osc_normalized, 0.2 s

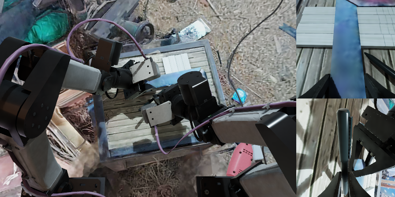R 260 -23 34, 47 60 -65, 66 25 71, 7. L 321 -4 15, 18 -75 -64, -98 -21 -3, 40. Camera 2 -2 698, 36 1 -93, -1 -100 -1

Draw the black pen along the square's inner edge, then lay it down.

[-0.001, -0.003, -0.003, -0.007, 0.004, -0.001, 1.00, 0.000, 0.000, 0.000, 0.000, 0.000, 0.000, 1.00]
